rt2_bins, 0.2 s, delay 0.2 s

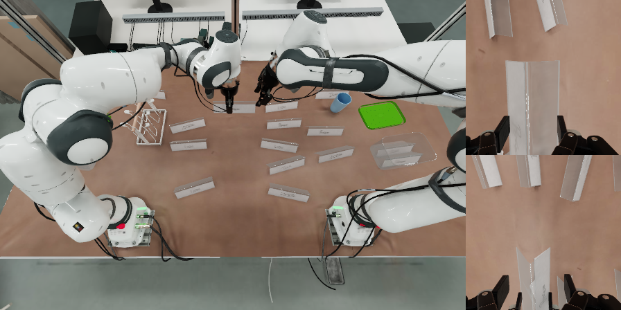R 457 -82 285, 0 31 -95, -100 -1 0, 69. L 469 41 207, 0 1 -100, 100 -1 0, 61. Camera -53 22 936, 35 1 -94, -1 -100 -1

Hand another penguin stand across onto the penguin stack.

0 127 127 128 129 129 127 55 128 128 128 128 128 128 198
